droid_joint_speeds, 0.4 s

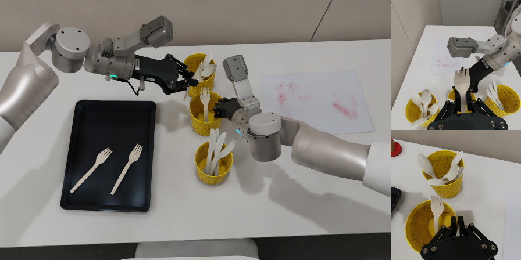R joints 85 39 -110 -104 112 9 -42, 530 -90 103, 66 23 -71, 32 -95 -2, 5. L joints -83 36 94 -68 -69 10 -54, 519 -14 236, 1 -90 -45, -100 -5 6, 10. Camera 149 -10 852, 38 -1 -93, -3 -100 0

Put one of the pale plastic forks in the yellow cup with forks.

[0.00, 0.00, 0.00, 0.00, 0.00, 0.00, 0.00, 1.00, 0.44, -0.14, -0.16, 0.26, -0.09, -0.44, 0.01, 1.00]
